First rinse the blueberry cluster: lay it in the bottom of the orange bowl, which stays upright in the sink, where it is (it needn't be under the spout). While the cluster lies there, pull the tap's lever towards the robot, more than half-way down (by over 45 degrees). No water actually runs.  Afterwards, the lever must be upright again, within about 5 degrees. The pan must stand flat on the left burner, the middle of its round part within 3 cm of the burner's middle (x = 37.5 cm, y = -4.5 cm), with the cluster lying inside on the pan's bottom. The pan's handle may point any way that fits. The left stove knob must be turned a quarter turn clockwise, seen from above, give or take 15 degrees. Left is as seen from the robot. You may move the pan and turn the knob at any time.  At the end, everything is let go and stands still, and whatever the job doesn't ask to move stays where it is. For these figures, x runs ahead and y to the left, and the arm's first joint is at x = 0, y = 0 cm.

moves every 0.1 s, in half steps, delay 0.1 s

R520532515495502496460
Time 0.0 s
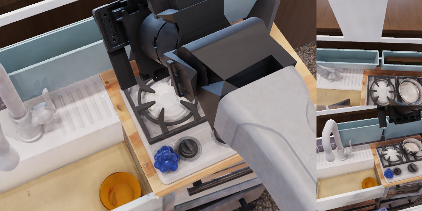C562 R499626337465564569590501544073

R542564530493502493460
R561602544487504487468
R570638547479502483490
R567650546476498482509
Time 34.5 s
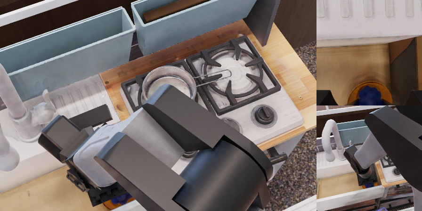C562 R486704311504594533593485533039

R500420500
R494388506
R498356511506500506500
R498340516508500509500
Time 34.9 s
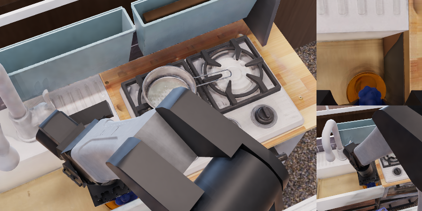C562 R488691310506595531593483533039

R508344540514496510500
R519356560517492510500
R524376593521488510500
R519388615527482511500
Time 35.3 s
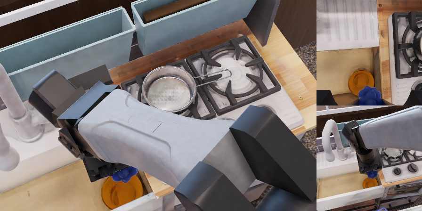C562 R491673320503593537593484533039

R523402624528480513500
R526410625529478514500
R543428614524480515500
R554442606521482513500
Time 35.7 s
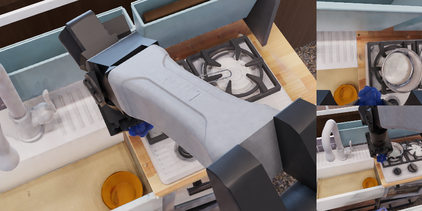C562 R498666334500591542592484535039

R552464592518484512500
R544480584517486510500
R520502566517486510500
R504518553516486509500
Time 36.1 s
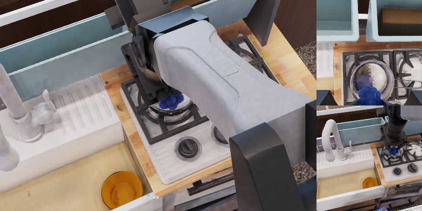C562 R510666344498590543592484536039

R491524540516488509500
R487526531514490507500
R486516529514494507500
R486504529516496509500
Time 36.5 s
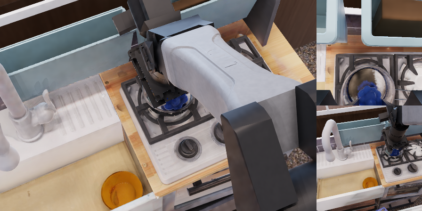C562 R510673346496590544591485539039

R486496526514496507500
R489496519512496507500
R491496516509496506500
R492496513509496506500
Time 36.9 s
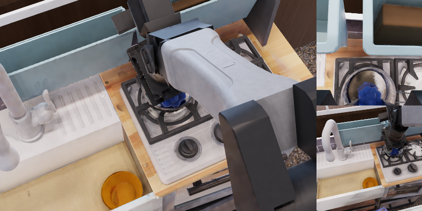C562 R510673348495589546591485539039

R491496511506498506500
R491496511506498506500
R492496510506498506500
R492496510506498506500
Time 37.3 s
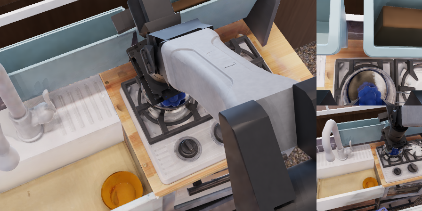C562 R510673348494588547591485540039

R494498506505498504500
R496498505
R498498504
R497498502
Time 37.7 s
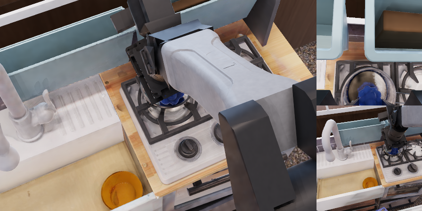C562 R509673349494587548590485540039

R497498502
R497498502502500503514
R497496502502500503508
R499476498501500502505
R500450500501500502495
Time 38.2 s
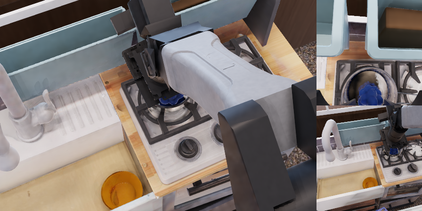C562 R509674348493588547590486541045

R508438480489498498500
R513430462479496497500
R524442431461492492483
R535462397444488489483
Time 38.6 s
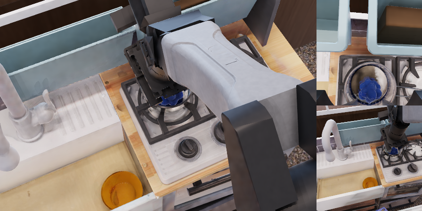C562 R510669344493592539590488543037

R537488383438486486492
R539508382435488486509
R531530409448490487500
R524538436462494490500
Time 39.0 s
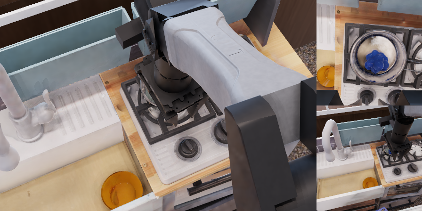C562 R515671329498600509587497550028

R514536464481496493500
R510534479491498497500
R504524495
R499516510
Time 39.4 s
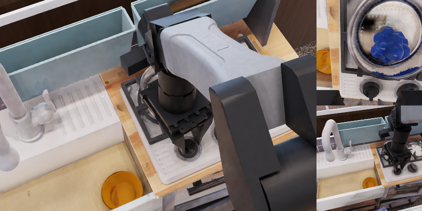C562 R517678322502600498586500551028

R497504514
R497498514
R499496510
R499494510
